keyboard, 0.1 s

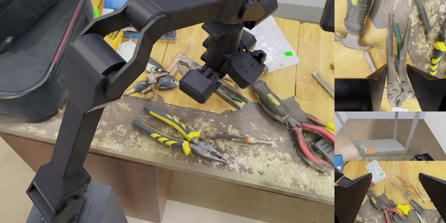R 329 430 408, 18 64 75, 97 0 -23, 86. L 100 656 429, -1 100 0, -63 -1 -77, 32. Camera 717, 0 88 48, 100 0 0

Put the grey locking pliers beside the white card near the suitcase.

L> a1 x32
